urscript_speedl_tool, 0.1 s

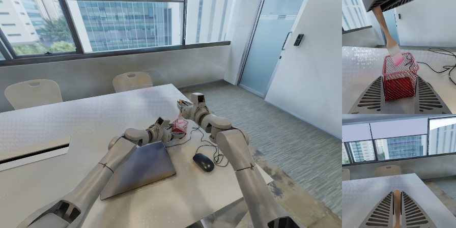R 50 401 676, -37 20 91, 93 9 36, 18. L 35 562 626, 60 44 66, 69 12 -71, 84. Base. Camera 614, 0 58 82, 100 1 0

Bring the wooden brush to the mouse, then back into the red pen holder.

speedl(in_tool([-0.049, 0.005, 0.020, 0.01, 0.06, 0.00]), a=5) # right
rq_move(227) # right
speedl(in_tool([0.000, 0.000, 0.000, 0.00, 0.00, 0.00]), a=5) # left
rq_move(89) # left
set_base([0.000, 0.000, 0.00])
